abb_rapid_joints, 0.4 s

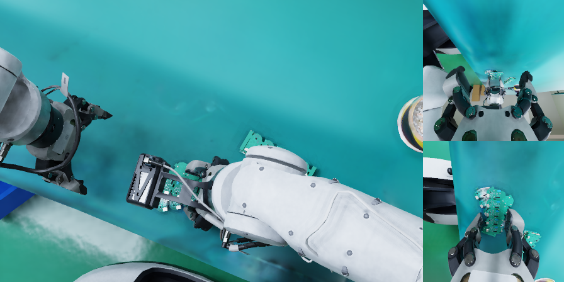R joints -1 -75 -32 -90 -19 -11 36, 319 52 24, -4 39 -92, 99 10 0, 50. L joints 15 -25 11 -108 -135 35 30, 316 215 63, 1 -37 -93, 100 1 0, 106. Camera 246 -3 921, 17 7 -98, 37 -93 0
T_ROB_R: MoveAbsJ [-1.2,-75.4,-31.7,-90.4,-18.8,-10.7,35.9], vmax, fine, tool0;
T_ROB_R: g_MoveTo 49.7;
T_ROB_L: MoveAbsJ [15.1,-24.5,11.2,-108.2,-135.5,35.2,30.4], vmax, fine, tool0;
T_ROB_L: g_MoveTo 106.2;

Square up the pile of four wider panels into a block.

T_ROB_R: MoveAbsJ [0.5,-73.4,-31.1,-92.8,-18.2,-11.4,36.3], vmax, fine, tool0;
T_ROB_R: g_MoveTo 88.9;
T_ROB_L: MoveAbsJ [16.8,-31.6,11.1,-109.4,-139.6,25.7,36.1], vmax, fine, tool0;
T_ROB_L: g_MoveTo 107.5;
